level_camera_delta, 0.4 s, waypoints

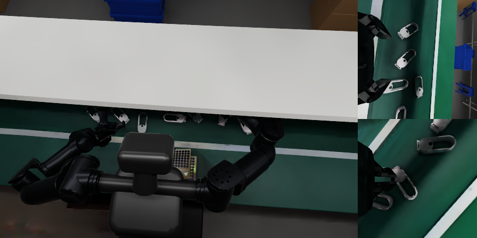R 263 1241 411, -1 100 0, 81 1 59, 13. L -388 1178 355, -1 82 58, 100 0 1, 106. Camera 1311, -2 95 30, 100 2 0

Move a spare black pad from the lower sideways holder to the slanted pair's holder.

R493503504500500500494 L500500500500500500501
